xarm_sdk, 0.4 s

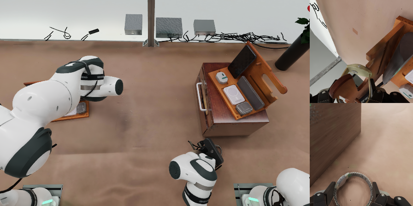R 236 -338 20, 34 -72 -61, -90 -43 0, 69. L 580 424 150, 37 81 -46, -71 -7 -70, 58. Camera 14 7 1021, 45 -3 -89, -1 -100 2
right.set_servo_cartesian([236.5, -337.8, 19.8, 179.5, -52.5, -64.2])
right.set_gripper_position(665)
left.set_servo_cartesian([579.7, 423.6, 149.9, -123.2, 33.1, -44.6])
left.set_gripper_position(559)

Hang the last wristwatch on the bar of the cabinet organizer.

right.set_servo_cartesian([233.8, -337.9, 44.1, 177.8, -51.5, -62.3])
right.set_gripper_position(284)
left.set_servo_cartesian([585.5, 429.4, 151.6, -122.3, 31.8, -44.1])
left.set_gripper_position(709)
